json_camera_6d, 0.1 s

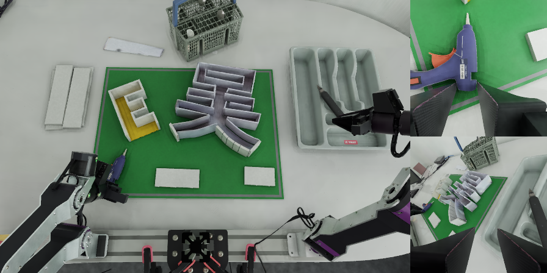R 354 -45 761, -62 -10 78, 77 -29 57, 35. L -282 141 838, 8 7 99, 94 32 -10, 29. Camera 861, 1 -35 -94
{"right": {"position": [0.354, -0.045, 0.761], "rotation": [-0.167, -0.953, -0.253, 0.768, -0.287, 0.572], "gripper": 0.035}, "left": {"position": [-0.282, 0.141, 0.838], "rotation": [0.321, -0.946, 0.043, 0.944, 0.315, -0.100], "gripper": 0.029}}

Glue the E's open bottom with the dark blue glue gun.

{"right": {"position": [0.354, -0.045, 0.762], "rotation": [-0.168, -0.953, -0.252, 0.769, -0.287, 0.571], "gripper": 0.036}, "left": {"position": [-0.281, 0.138, 0.831], "rotation": [0.321, -0.946, 0.040, 0.944, 0.316, -0.099], "gripper": 0.000}}
